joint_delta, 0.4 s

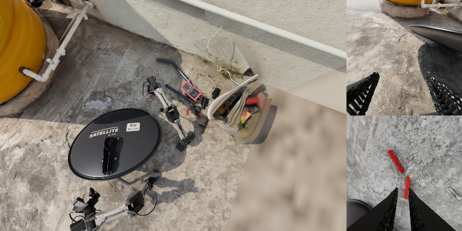R joints -17 143 130 -59 -12 36, 543 -352 50, 34 11 -93, -72 -61 -34, 23. L joints 63 91 94 -60 50 47, 278 497 297, 83 -4 -55, -2 -100 4, 94. Camera 95 -166 1301, 12 -12 -99, -74 -68 0

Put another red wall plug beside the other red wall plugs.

R477302286509548466501
